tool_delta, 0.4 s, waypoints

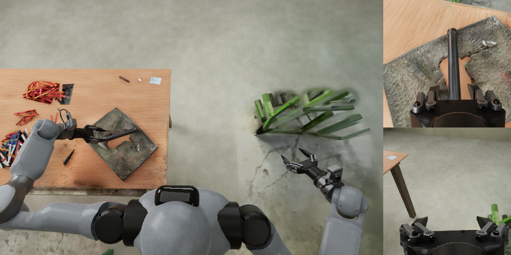R 423 953 253, -29 60 75, 94 3 35, 90. L -484 1111 393, 54 82 19, 33 0 -94, 54. Camera 1190, -2 93 37, 100 2 0

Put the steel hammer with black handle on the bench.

L497501507499500499501
